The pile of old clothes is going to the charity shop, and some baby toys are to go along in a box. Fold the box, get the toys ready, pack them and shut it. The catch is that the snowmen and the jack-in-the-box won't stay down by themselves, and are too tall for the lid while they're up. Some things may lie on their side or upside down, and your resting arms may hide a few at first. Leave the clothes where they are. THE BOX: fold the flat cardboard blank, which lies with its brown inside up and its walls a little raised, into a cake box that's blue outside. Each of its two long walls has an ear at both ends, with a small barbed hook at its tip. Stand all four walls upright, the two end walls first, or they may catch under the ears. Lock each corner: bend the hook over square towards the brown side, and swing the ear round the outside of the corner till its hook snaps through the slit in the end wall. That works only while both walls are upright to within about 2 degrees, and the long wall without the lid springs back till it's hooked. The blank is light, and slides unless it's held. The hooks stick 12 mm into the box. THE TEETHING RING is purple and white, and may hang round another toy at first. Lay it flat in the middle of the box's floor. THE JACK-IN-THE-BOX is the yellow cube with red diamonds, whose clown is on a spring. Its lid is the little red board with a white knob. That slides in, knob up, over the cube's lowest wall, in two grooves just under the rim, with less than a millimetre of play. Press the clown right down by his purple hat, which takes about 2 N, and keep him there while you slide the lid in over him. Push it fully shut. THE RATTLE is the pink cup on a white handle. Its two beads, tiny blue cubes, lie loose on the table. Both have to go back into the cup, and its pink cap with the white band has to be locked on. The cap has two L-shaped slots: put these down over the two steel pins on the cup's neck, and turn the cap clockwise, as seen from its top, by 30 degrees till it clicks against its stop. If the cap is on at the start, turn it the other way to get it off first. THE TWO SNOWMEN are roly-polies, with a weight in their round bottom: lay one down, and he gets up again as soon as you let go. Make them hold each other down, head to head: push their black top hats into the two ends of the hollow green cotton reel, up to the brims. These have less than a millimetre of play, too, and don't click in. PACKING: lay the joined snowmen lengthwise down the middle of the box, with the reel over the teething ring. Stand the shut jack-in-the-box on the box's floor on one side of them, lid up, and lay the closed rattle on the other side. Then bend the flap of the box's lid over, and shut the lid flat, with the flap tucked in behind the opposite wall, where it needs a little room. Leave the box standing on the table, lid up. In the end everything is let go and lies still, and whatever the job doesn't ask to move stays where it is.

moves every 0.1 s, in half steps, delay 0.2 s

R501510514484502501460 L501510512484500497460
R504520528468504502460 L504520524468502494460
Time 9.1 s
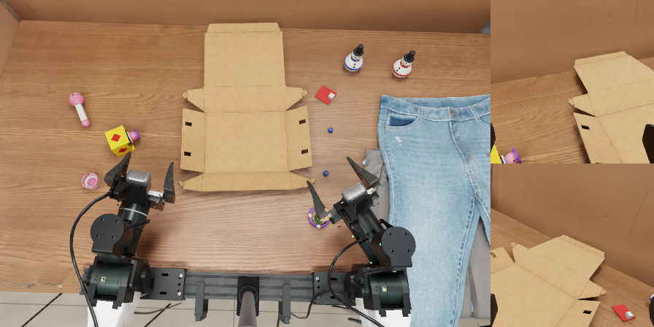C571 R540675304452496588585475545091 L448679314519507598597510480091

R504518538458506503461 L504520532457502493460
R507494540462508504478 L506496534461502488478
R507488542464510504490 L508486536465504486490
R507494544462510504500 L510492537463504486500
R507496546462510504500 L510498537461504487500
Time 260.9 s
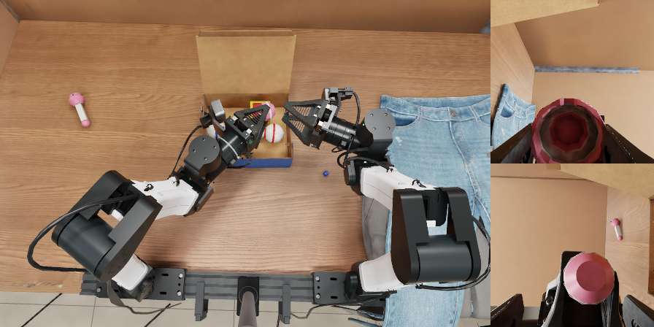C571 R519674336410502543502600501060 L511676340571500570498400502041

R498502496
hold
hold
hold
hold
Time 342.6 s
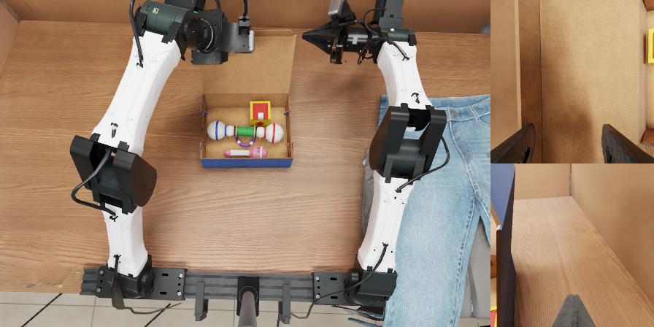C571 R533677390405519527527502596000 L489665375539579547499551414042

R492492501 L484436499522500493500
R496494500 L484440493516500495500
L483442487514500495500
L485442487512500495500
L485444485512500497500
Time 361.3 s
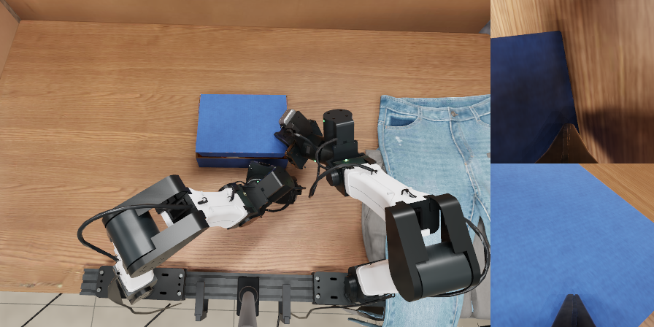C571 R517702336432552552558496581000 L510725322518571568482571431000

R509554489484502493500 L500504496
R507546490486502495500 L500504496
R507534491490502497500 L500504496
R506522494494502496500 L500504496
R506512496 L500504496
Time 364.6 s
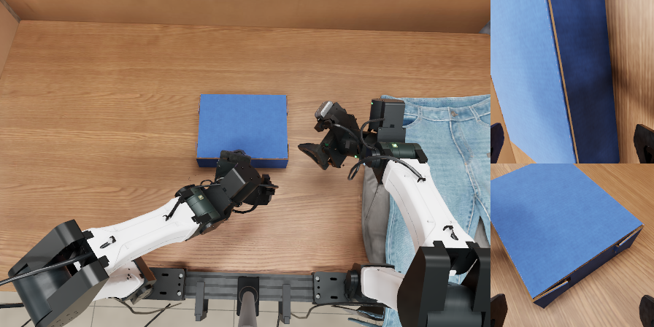C571 R534687331434558547559502581080 L493705317519571568483571431080

R500498502
hold
hold
hold
hold
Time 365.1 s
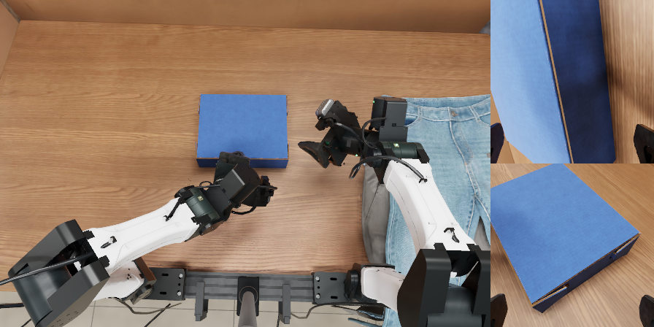C571 R534686331433558547558501581080 L493706317518571568483571431080

hold
hold
hold
hold
hold
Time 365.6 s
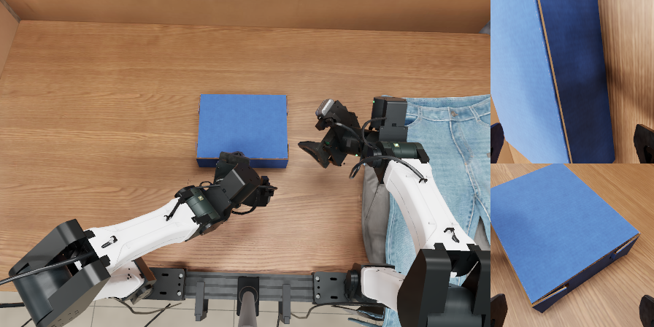C571 R534686331433558547558501581080 L493706317518571568483570431080

hold
hold
hold
hold
hold
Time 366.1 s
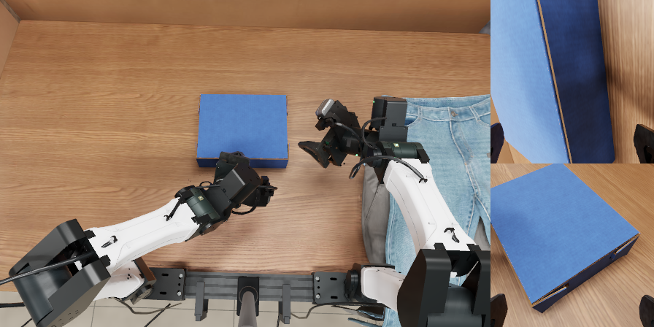C571 R534686331433558547558501581080 L493706317518571568483570431080

done
